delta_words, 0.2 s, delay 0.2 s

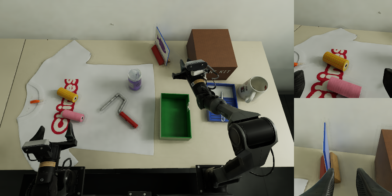R 193 708 479, -23 25 94, 97 3 23, 29. L -320 697 170, -11 25 96, 99 -6 13, 100. Camera 874, 3 92 39, 100 -3 0

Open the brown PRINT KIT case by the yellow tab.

R right 37 down 45 near 25 tipnear 8 cw 9 tipright 2 open 1 L right 0
